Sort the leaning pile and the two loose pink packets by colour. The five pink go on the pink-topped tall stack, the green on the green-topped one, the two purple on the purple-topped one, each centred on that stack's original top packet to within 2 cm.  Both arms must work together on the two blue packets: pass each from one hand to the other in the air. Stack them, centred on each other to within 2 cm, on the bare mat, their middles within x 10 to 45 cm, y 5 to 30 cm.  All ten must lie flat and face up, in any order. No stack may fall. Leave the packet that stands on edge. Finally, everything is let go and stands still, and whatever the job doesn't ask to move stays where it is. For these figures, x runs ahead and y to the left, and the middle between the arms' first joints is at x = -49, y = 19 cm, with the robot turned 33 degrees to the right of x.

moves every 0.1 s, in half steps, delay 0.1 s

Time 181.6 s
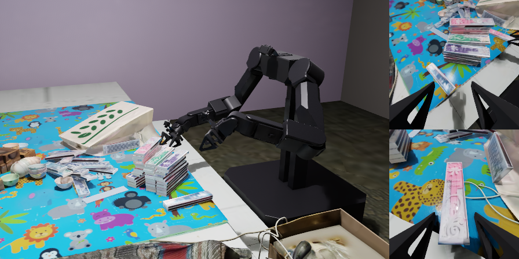C520 R451710759440560447434500575077e543666828 L502656632432571519528500596072e611640615

R532544512503502490500
R534544512503500490500
R534542512501500490500
R532542512501502492500
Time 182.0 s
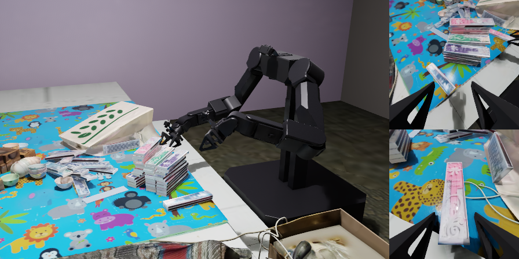C520 R451710759440560447434500575077e543666828 L502656632432571519528500596072e611640615

R532542514501502490500
R534544512503502490500
R532544512503502490500
R534542512501500492500
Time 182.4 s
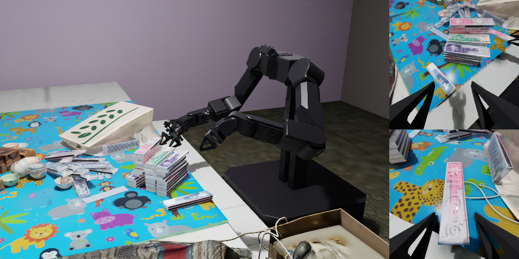C520 R451710759440560448434500575077e543666828 L502656632432571519528500596072e611640615

R533542510501500492500
R534544512503502490500
R534544512503502490500
R533542510501500490500
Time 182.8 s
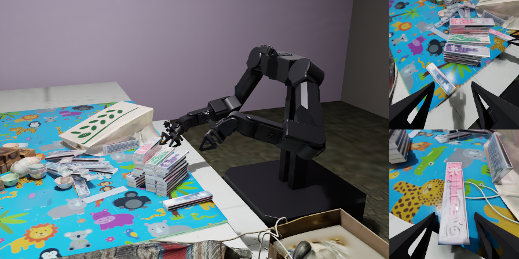C520 R451710759440560448434500575077e543666828 L502656632432571519528500596072e611640615

R533542510501500490500
R532542512501502492500
R532542512501502492500
R534542512501500490500
R534544512503500490500
R532544514503502490460
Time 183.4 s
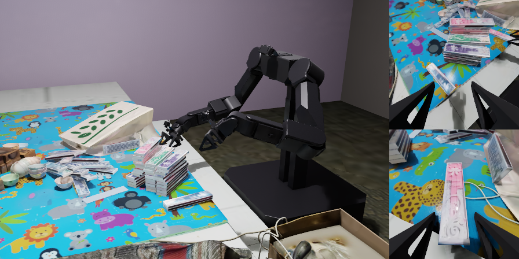C520 R451710759440560447434500575077e543666828 L502656632432571519528500596072e611640615

R532544512503502490460
R532542512501502492472
R532542512501502492488
R534542512501500490488
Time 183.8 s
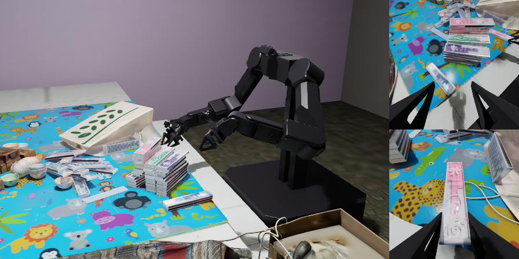C520 R451710759440560447434500575048e543666828 L502656632432571519528500596072e611640615

R534544512503500490488
R527506505503498490490
R522470495501496492490
R503432477500488496490
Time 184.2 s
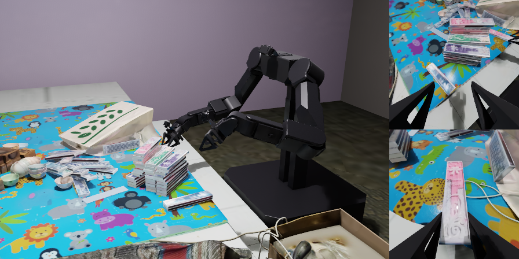C520 R453709758442563448433501575048e542665828 L502656632432571519528500596072e611640615

R485402462498484500490
R458380455497484508490
R451368446495484511490
R462386440497484506490
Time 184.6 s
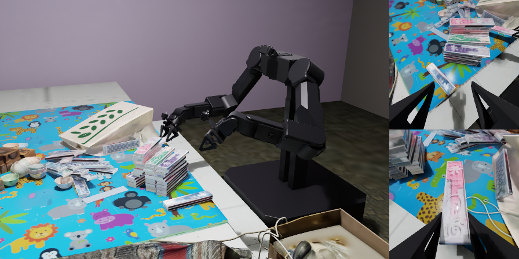C520 R449690749450564442425502566048e534661825 L502656632432571519528500596072e611640615

R470398435497482504490
R471400431496482502490
R473404425496484500490
R476414422496484500490
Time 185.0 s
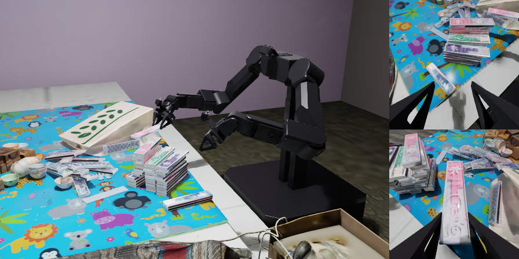C520 R443672739455562436418500558048e523655820 L502656632432571519528500596072e611640615

R482420420498484498490
R489428411498484498490
R496432402496484500490
R507462408498486498490
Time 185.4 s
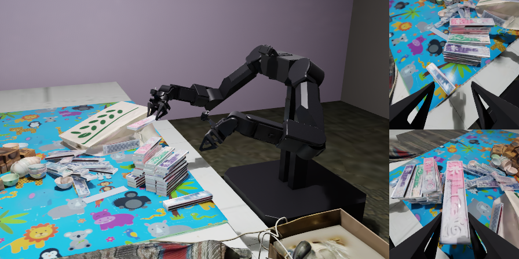C520 R440653720462561431412498547048e512647807 L502656632432571519528500596072e611640615

R512486418498488496490
R513500428500490496490
R506504455500494496490
R508508451500492498490
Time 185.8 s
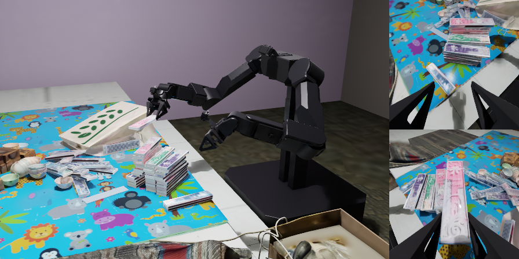C520 R443650707467561427409500541048e508644797 L502656632432571519528500596072e611640615

R509518444500492500490
R514524432502490498490e497498444
R515518444500492496490
R507520463498496496490
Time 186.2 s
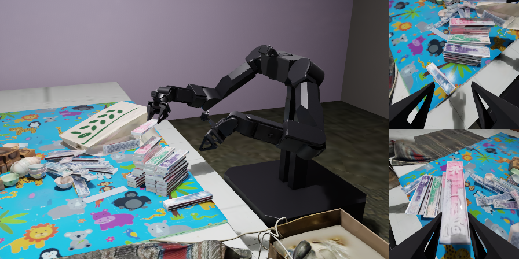C520 R446653694473561425406499534048e507643789 L502656632432571519528500596072e611640615

R498526482
R496532486
R502532486502498498490
R508524481
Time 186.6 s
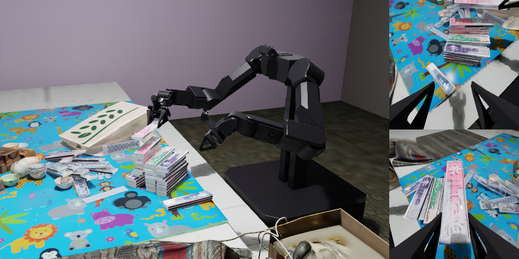C520 R445657691473560425406499533048e507643786 L502656632432571519528500596072e611640615

R506520485
R503516490
R503518490500498498490
R504520487
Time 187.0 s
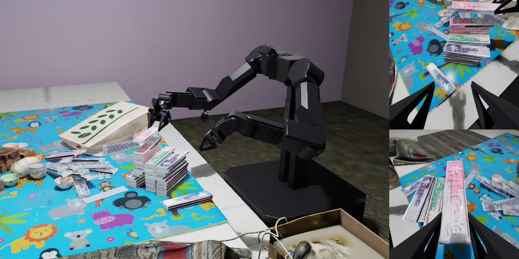C520 R446659689474560424405499532048e507643784 L502656632432571519528500596072e611640615

R502518488
R503510492
R501506496
R500504498
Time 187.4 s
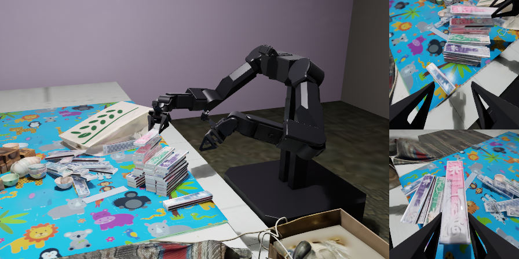C520 R447661687474560424405499531048e507643783 L502656632432571519528500596072e611640615

R500504498
R500504498
R500504498
hold
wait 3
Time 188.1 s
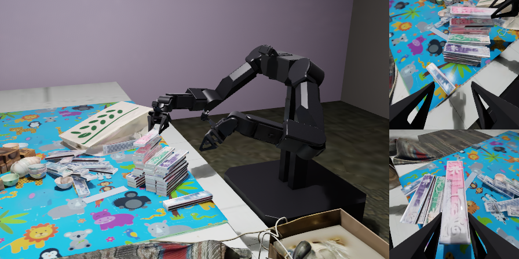C520 R447662687475560424405499531048e507643783 L502656632432571519528500596072e611640615

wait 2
R500510500
R500518500502498500490
R502520500
R502518500
R502514500
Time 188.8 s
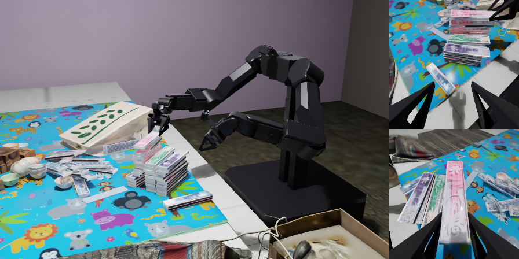C520 R446664687475561425405499531048e507643782 L502656632432571519528500596072e611640615

R502518500
R502516500
R504516501
R504516500502500500490
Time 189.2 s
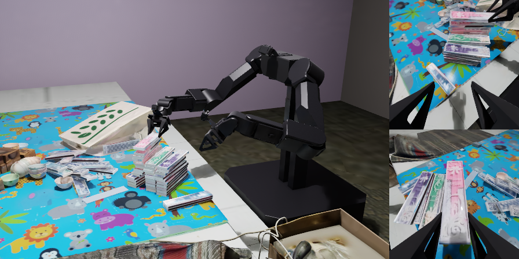C520 R446666687475561424405499531048e507643782 L502656632432571519528500596072e611640615

R504516500
R506516499
R506512501
R506510501
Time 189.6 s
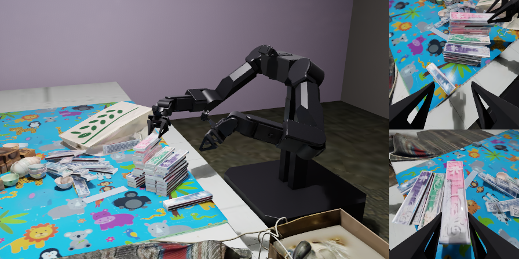C520 R446667687475561425405498531048e507643782 L502656632432571519528500596072e611640615

R506512501
R506510501
R506510503
R506510501
R506510501
R506510501
R506512501
R506510501
R506510501
R506510501
R506510501
R506510501
R506510501
R504510501
R504508501
R502508502
R502506502
R502508502
R504506501
R502506502
R502506502
R502508502
R502506502
R504510501
R502512502
R504512501502500498530
R502512504502500498530
R502510502502500498523
R502510502502500498505
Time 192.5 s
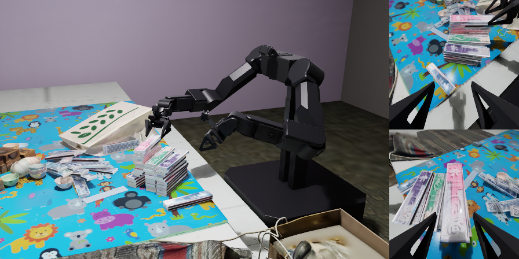C520 R446667686475561425405498531076e507643782 L502656632432571519528500596072e611640615

R502510502
R502510502
R502510502
R503482506
R503454508
R506418517494500501500
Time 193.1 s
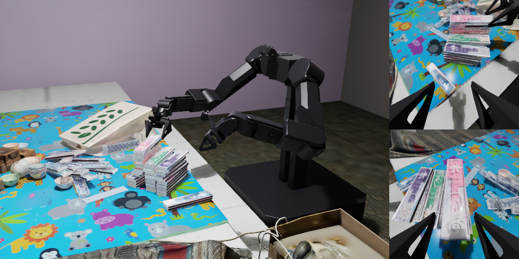C520 R448667687477565428405500530076e507643783 L502656632432571519528500596072e611640615

R506398533493500505500
R506406552493502507500
R503428570495504507500
R504462552494502503500
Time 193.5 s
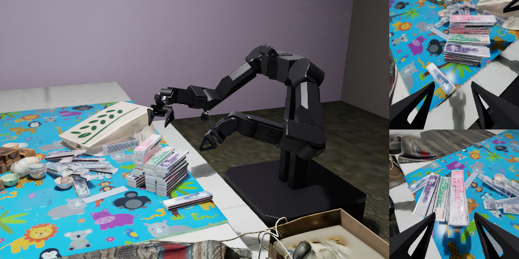C520 R450652692476563426404499530076e507643786 L502656632432571519528500596072e611640615

R505496526
R507514509
R505512509
R505510509
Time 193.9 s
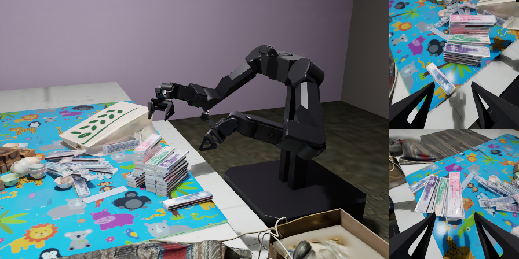C520 R449648696475562426405497530076e507643790 L502656632432571519528500596072e611640615

R505510507
R505510507
R505510507
R505510507
R505510507
R505510509
R505508505
R501500506
R499498506
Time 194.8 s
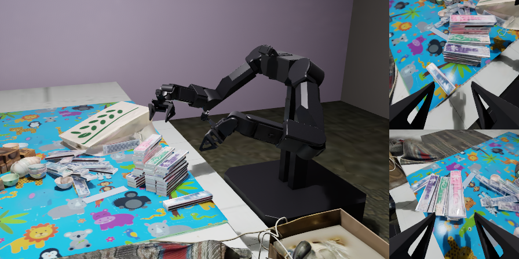C520 R450650696476562425405499530076e508644790 L502656632432571519528500596072e611640615

R499498504
R499498504
R499498506
R499498506
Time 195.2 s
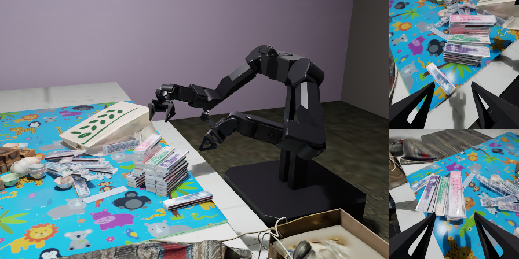C520 R450650696476562425405499530076e508644790 L502656632432571519528500596072e611640615

R499498504
R499498504
R499498506
R499498506
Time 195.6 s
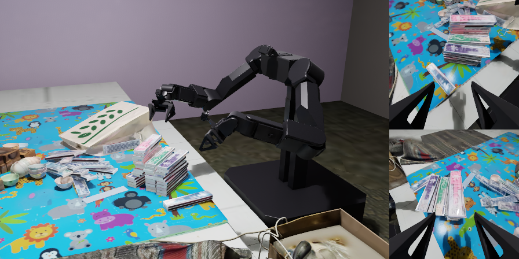C520 R450650696476562425405499530076e508644790 L502656632432571519528500596072e611640615

R499498504
R499498504
R499498506
R499498506
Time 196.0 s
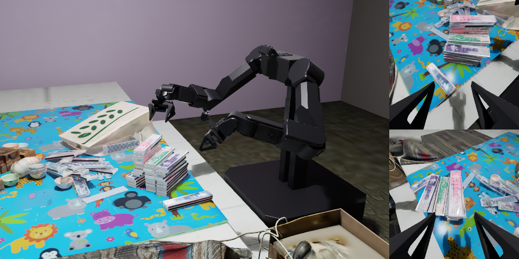C520 R450650696476562425405499530076e508644790 L502656632432571519528500596072e611640615

R499498504
R499498504
R499498506
R499498504
R499498506
R499498504
R499498506
R499498506
R499498504
done
